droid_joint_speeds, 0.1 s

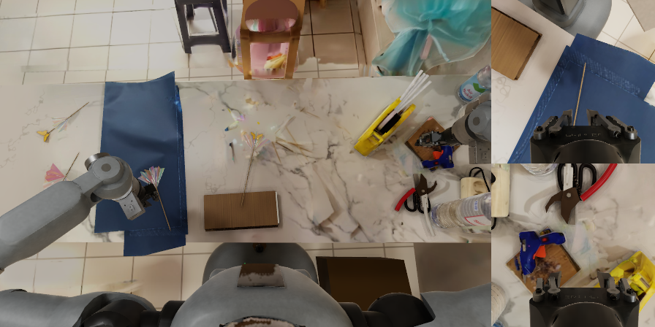R joints 59 25 -131 86 -66 46 -3, 444 -523 119, 13 1 -99, -1 100 0, 59. L joints 151 3 -85 -124 19 -14 68, 265 334 98, -5 -4 -100, -55 84 0, 25. Camera 141 4 1055, 25 4 -97, 1 -100 -4

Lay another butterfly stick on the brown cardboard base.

[0.07, 0.22, -0.47, -0.38, -0.35, -0.32, 0.77, 0.41, 0.12, 0.01, 0.13, -0.14, 0.61, -0.18, -0.20, 0.77]
